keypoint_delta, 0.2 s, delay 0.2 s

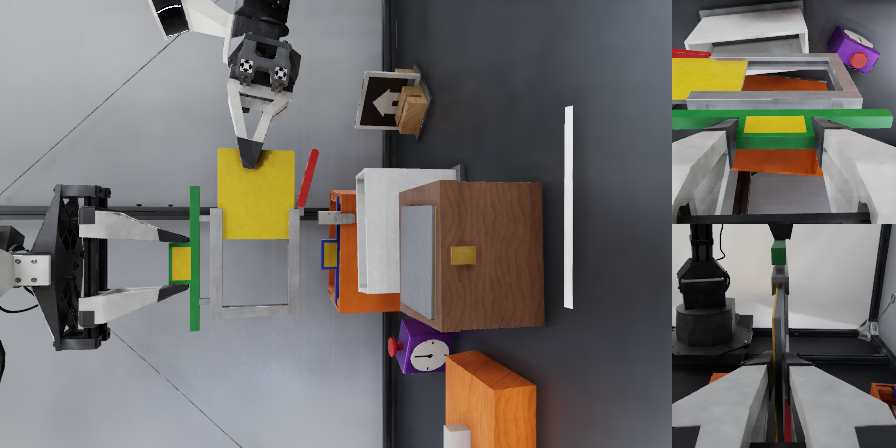R -467 0 58, 0 -16 -99, -100 -4 0, 4. L -464 -76 -47, -2 100 -1, 1 -1 -100, 40. Camera 227, -98 17 -2, 17 98 0

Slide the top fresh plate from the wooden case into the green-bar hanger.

R500500486495500501504499501 L500500500499500540500500460
